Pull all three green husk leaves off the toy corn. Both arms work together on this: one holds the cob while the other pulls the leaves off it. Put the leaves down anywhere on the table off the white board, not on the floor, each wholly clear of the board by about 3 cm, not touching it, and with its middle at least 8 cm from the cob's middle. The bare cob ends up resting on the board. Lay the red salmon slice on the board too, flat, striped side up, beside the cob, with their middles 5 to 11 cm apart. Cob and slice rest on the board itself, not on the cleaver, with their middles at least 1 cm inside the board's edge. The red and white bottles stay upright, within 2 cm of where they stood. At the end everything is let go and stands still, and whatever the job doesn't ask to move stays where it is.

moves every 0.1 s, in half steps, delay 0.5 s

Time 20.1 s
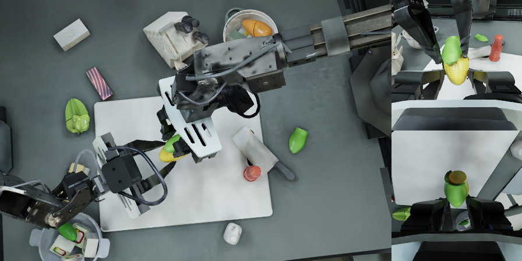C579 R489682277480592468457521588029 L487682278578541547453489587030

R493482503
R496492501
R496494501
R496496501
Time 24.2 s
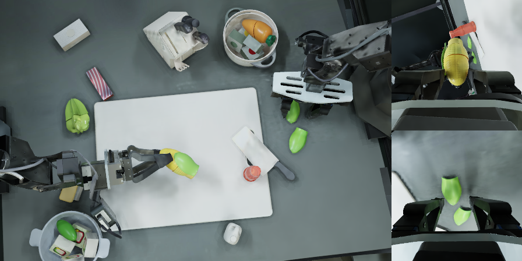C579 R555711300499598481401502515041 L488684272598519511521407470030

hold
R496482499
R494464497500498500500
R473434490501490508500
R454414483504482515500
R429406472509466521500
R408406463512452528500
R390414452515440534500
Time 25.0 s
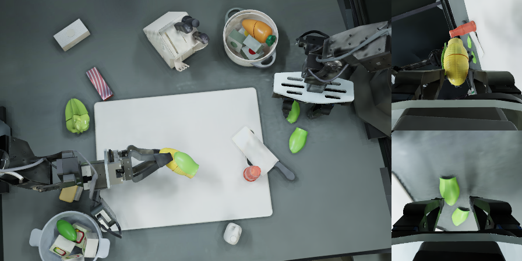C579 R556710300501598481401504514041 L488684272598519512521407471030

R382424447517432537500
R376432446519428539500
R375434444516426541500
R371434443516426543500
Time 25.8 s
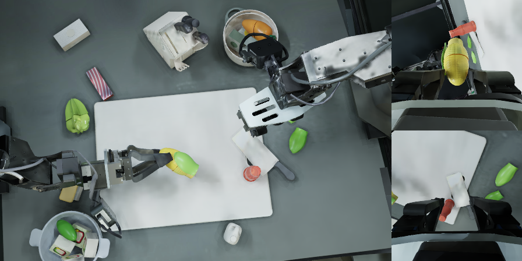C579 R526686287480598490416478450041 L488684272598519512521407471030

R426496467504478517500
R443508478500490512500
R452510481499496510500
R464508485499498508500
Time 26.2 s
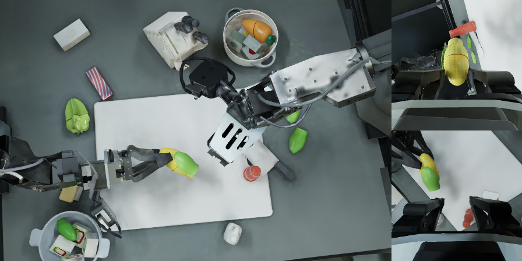C579 R508680279467594489445471422041 L488684272598519512521407471030

R471504488499498508500
R475498490497498508500
R477498493497500508500
R480492499499500508500 L502496500
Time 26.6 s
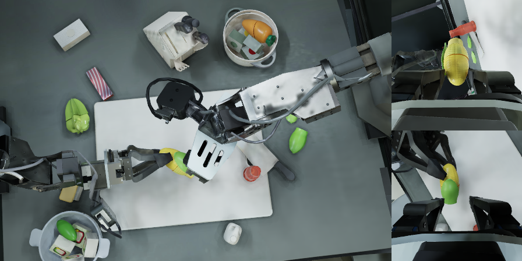C579 R497684274463592487457471415042 L488684272598519512521407471030

R484484500499500508500
R486482500499502506500
R488480502499502506500
R488480502497500506500
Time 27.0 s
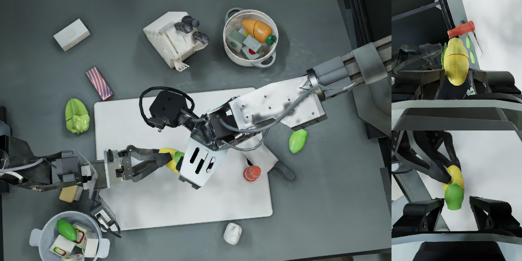C579 R494688272462592486458470414042 L487684273597519512522407471030

R488478502497502506500
R488482502
R492484503
R493486503
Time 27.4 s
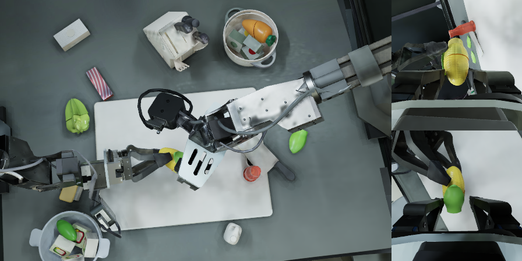C579 R494688272462591487459470414042 L487684273597519512522407471030

R494488501
R496490499
R500490502
R500496500
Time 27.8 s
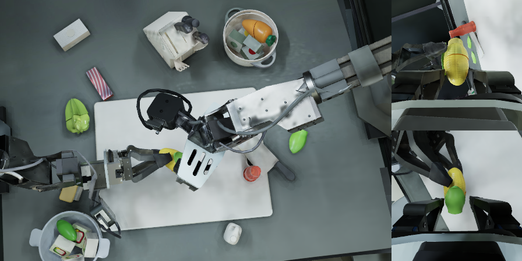C579 R493688272461591486459470414042 L487684272598519511521407470030

hold
hold
hold
hold
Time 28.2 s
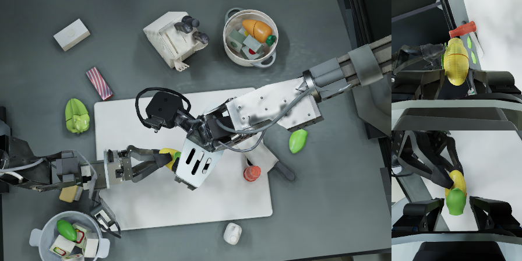C579 R492687272460591486459469414042 L487684272598519511521407470030

hold
R502500500500498500494
R502500500500500500494
R502502500500500500488
R502502500500500500488
R502502498500498500488
R502502498500498500488
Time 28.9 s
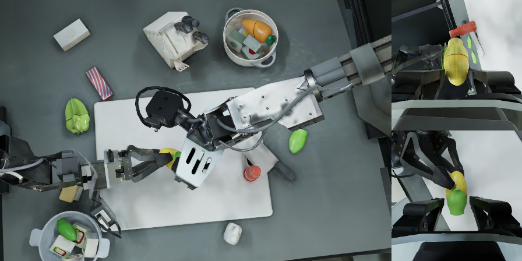C579 R492686272460590486459468414039 L488684272598519512521407471030

R500500500500500500494
R500500500502500500494
R504494501500498500494
R506488501500498500504
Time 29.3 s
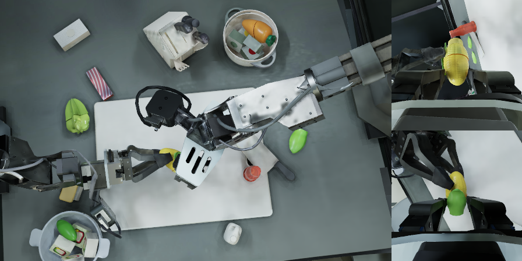C579 R492686272460590486459468415031 L488684272598518511521407470030

R511474506
R515466506
R519460507
R519468509 L498502498
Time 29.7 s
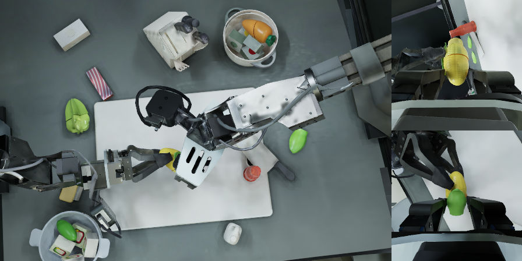C579 R492686272460590486459468414031 L488684272598518512521407471030

R513482506 L498502500
R507496505
R504502503
R504504503
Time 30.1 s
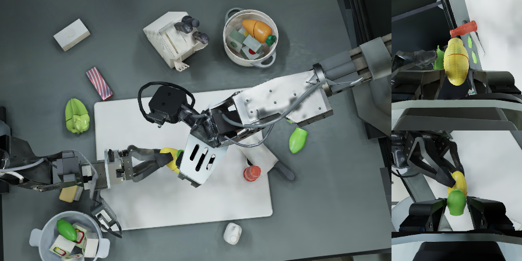C579 R494681273459590485460468414031 L488684272598518512521407471030

R504504503
R502504502
R502504502
R502504502
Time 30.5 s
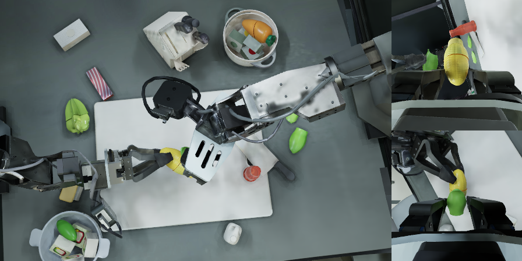C579 R496678273459590485460468414031 L488684272598519512521407471030

R500504502
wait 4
R535506499501502492500 L500500500494498499490
R569510498502504484500 L500500498488496500490
R612506494503506478500 L500506500467490503490
R637506487506506475500 L502510498447486507490
R654508485506506471500 L505506495422478507490
R660512486506506469500 L509504493406472507490
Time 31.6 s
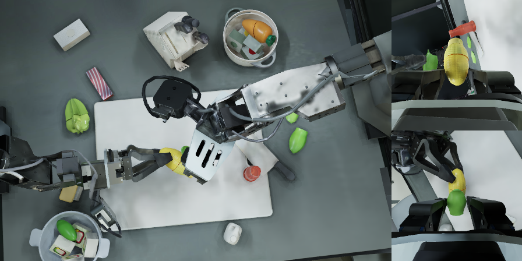C579 R497679274461591486459469414031 L488684273598519512521407472030

R663516491506506469500 L509506491396468509490
R663516493507506467500 L511508491394468509490
R648528493506506469500 L512508500396466509490
R636540493506504473500 L512508502400468510490
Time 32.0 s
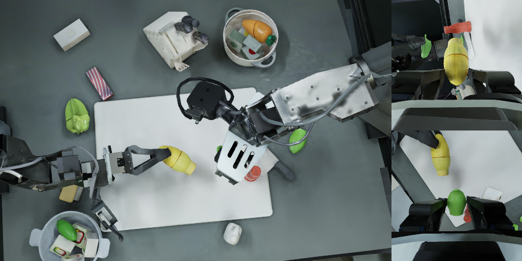C579 R519681274475596490450478416031 L487687274595528515528404503030

R612564494503504478500 L512516500408472509490
R594580495503502482500 L512522498416476506490
R573592496504504484500 L512530498435482505490
R563598499504502486500 L512538498449488505490
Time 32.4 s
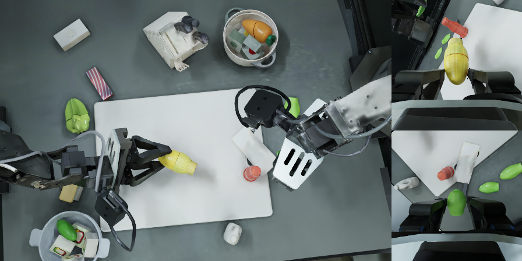C579 R546683272493600494443491418031 L487690275589545512526432568030

R549592499504502488500 L510538497469494502490
R540580500503502490500 L512534498482498499490
R526560502503502494500 L512524498492502499490
R518546503505502495500 L512518500
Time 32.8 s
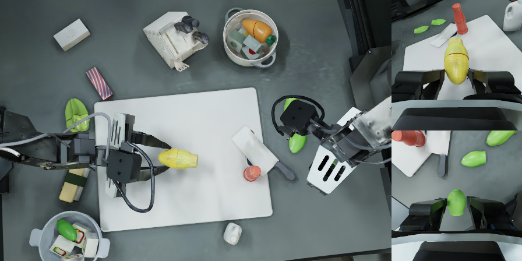C579 R562693271503600495441497419031 L487695276585553502512477597030

R514530504505502495500 L510506501
R514518504 L512498502
R512512502503500496514 L510496501503500496521
R512510502503500496512 L510496501503500496521
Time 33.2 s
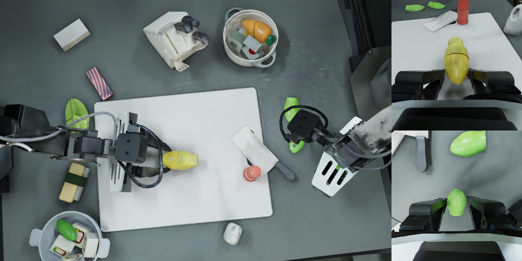C579 R569706271507600495440500420031 L487702276583556495506499600030

R512510504505500497507 L510496501502500498517
R512510504505498497500 L508496499
R510508503 L508494499
R506504503 L504498499
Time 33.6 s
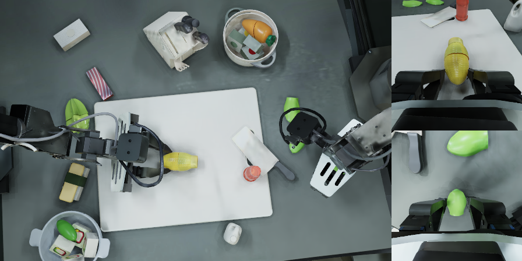C579 R569710271507600495440500420035 L487704276583555494507500600033

L504498499
hold
hold
hold
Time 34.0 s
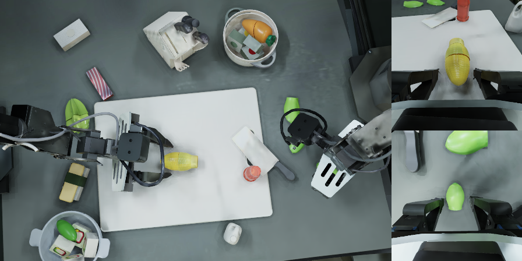C579 R570711271508600496440501420042 L488704276583555495506500600050

hold
hold
hold
hold
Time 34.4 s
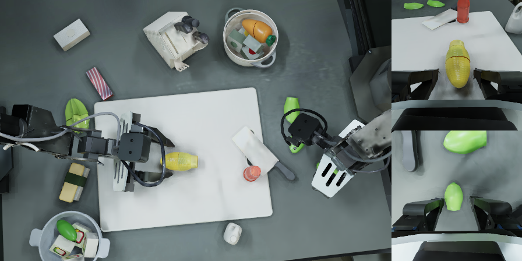C579 R571711271508600497440502420042 L488704277583555495507499600050

R500484500 L488490500
R500470500 L473484502
R496444497 L454468514485484508500
R493426493 L438460526467466516500
R491412493 L425456548455448520500
R491408491 L418458567450436525500
R491414493 L416470583445422529500
R491424493 L414482591443414534500
R491450493 L416498595438402538500
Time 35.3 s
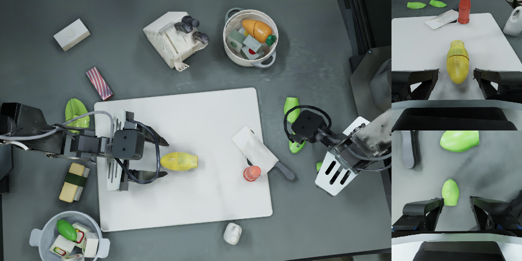C579 R572706272510599498440504420042 L484700277582557496502505600050

R491472493 L421500600440396540500
R491484493 L427502601446394541500
R491488493 L427504599448392541500
R491488493 L435520586451396546500
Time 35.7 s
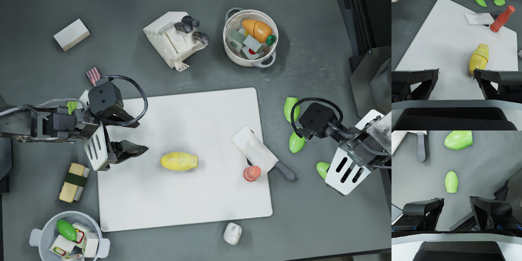C579 R572691272510599498440505420042 L469694292569572510452535580050

R495492495 L441536576453402550500
R497494495 L454548552461422549500
L467554536465438548500
L481550518480464529500
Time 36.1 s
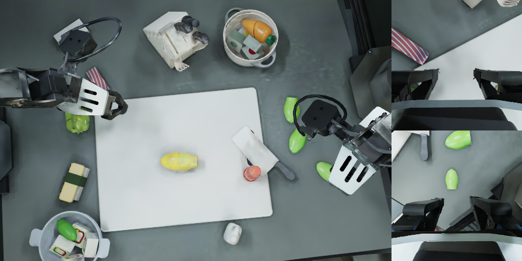C579 R571689272510599498440504420042 L455695309538591517408536516050

L489542509492484515500
L495532505497494504500
L497526504
L493518503
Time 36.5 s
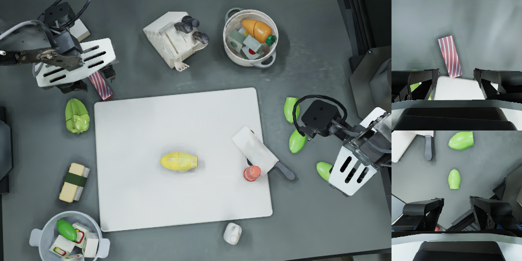C579 R571688271509600497440503420042 L445702319503600504408504460050

L490512501
L488508500
L486506498
L486506498
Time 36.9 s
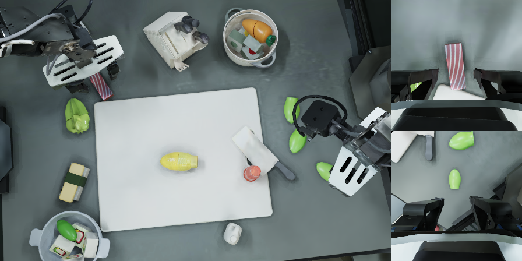C579 R571687271509600497440503420042 L445708319498600500411498454050

L486506500
L488506498
L492504499
L496502497
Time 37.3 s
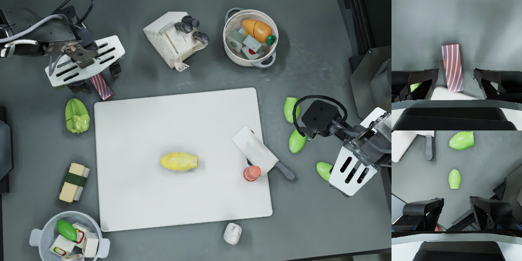C579 R571687271509600497440502420042 L445709320499600500411499454050

hold
hold
hold
hold
hold
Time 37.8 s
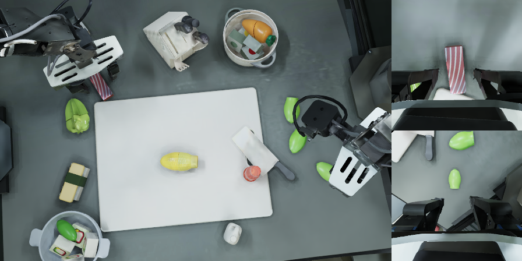C579 R571687271509600497440502420042 L444709320498600500411498454050

L500502500500502500494
L500506500500502500494
L500504500500500500492
L500502500500500500495
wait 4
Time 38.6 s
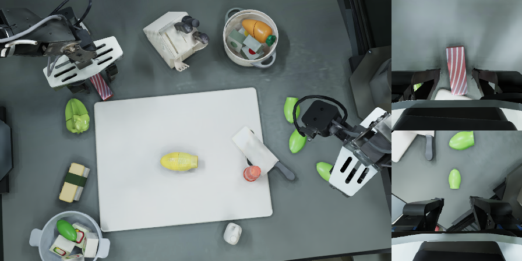C579 R571687271509600497440502420042 L444710320497600500412497453042

L502500500500502500494
L502500500500502500494
L502500500500500500488
L502500500500500500488
L502500502502500500488
L500500500500500500488
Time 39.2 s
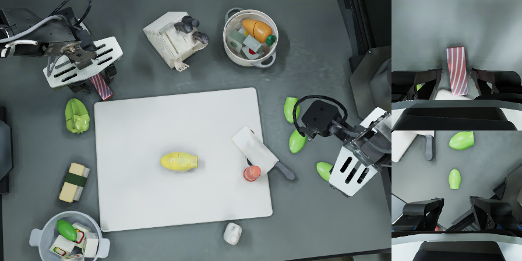C579 R571687271509600497440502420042 L444710320497600500412497453037

L502498500500502500488
L502498500500500500494
L502498500500500500494
L502484500500500498494
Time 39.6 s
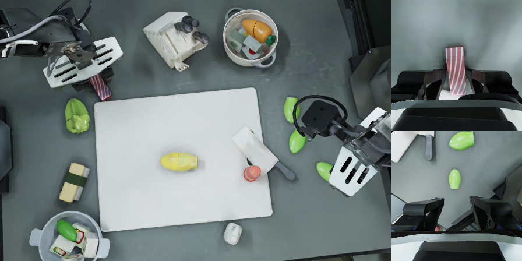C579 R571687271509600497440502420042 L444710320497600500412497454026

L502472500500500498504
L504456501
L506446503
L506444503
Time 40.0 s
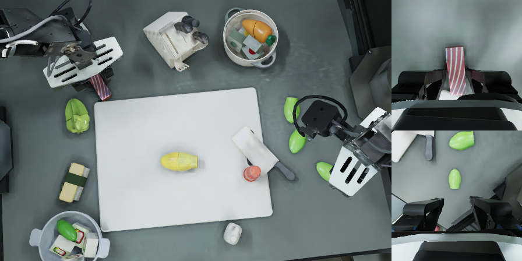C579 R571687271509600497440502420042 L444710320497600500411497454025

L508446503
L508462503
L506478503
L506486503
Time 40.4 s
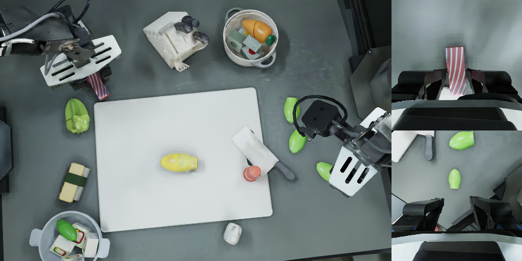C579 R571687271509600497440502420042 L443706319496600499411496454025

L506486503
L506486503
L508488503
L506492503
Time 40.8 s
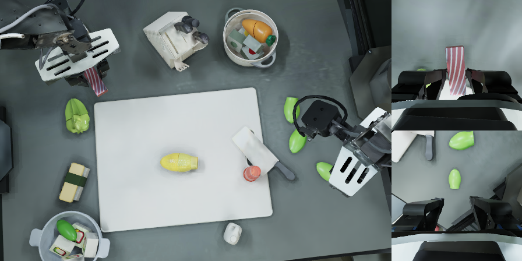C579 R571687271509600497440502420042 L443701319496600499411496454025

L504494503
L502496500
hold
hold
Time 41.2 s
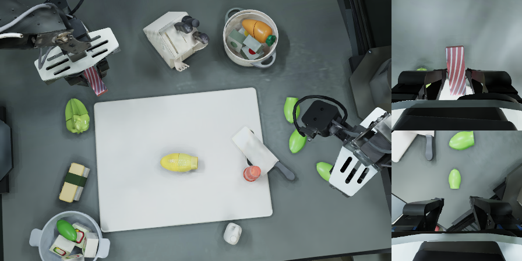C579 R571687271509600497440502420042 L443700320496600500411496454025

hold
hold
hold
hold
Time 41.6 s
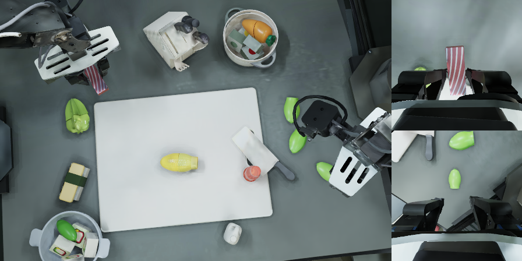C579 R571687271509600497440502420042 L444699320497600500411498454025

L524500485500484502500
L549498469500468502500
L583500445500454502500
L603502432500446502500
L614500425500440502500
L618500424500436502500
L609508429500442502500
L600518433500448502500
L580530447500460502500
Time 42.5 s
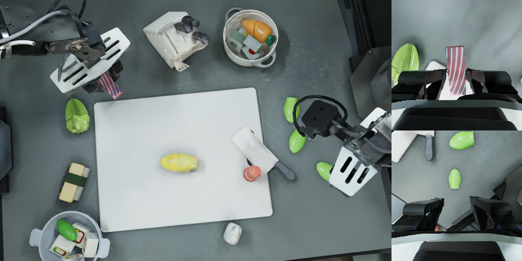C579 R571687271509600497440502420042 L453698314497600500426498433025

L562540458500470502500
L538544471500482502500
L525544481500492500500
L512536488
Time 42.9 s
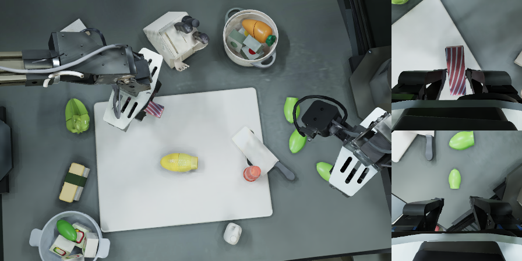C579 R571687271509600497440502420042 L475699300497600500463498407025

L507528491
L503516492
L499510492
L499506492500500502517
